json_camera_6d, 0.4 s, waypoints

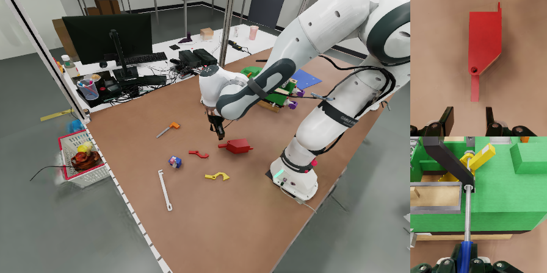R 552 -523 1312, -44 88 17, -81 -47 35, 14. L 71 -9 871, 17 62 77, 22 73 -64, 40. Camera 752, 7 -67 -74
{"right": {"position": [0.552, -0.523, 1.312], "rotation": [-0.386, -0.016, -0.922, -0.813, -0.468, 0.348], "gripper": 0.014}, "left": {"position": [0.071, -0.009, 0.871], "rotation": [0.959, -0.283, 0.010, 0.223, 0.734, -0.641], "gripper": 0.040}}

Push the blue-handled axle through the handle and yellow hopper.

{"right": {"position": [0.552, -0.523, 1.312], "rotation": [-0.387, -0.017, -0.922, -0.811, -0.469, 0.349], "gripper": 0.000}, "left": {"position": [0.070, -0.003, 0.872], "rotation": [0.962, -0.274, 0.008, 0.214, 0.732, -0.647], "gripper": 0.040}}
